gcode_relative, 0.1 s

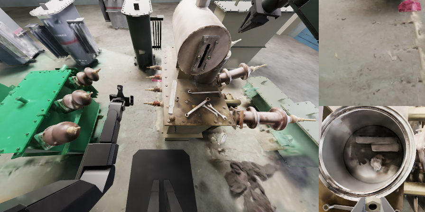R 727 -349 326, 44 12 -89, 7 -99 -10, 12. L 601 278 -26, 83 12 -55, 3 -99 -16, 99. Base. Camera 219 26 497, 51 0 -86, 0 -100 1

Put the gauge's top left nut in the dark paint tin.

T1 G91 G1 X0.0 Y0.0 Z0.0 A0.0 B0.0 C0.0 S0.0
M100 (base) 5.0 0.0 0.0
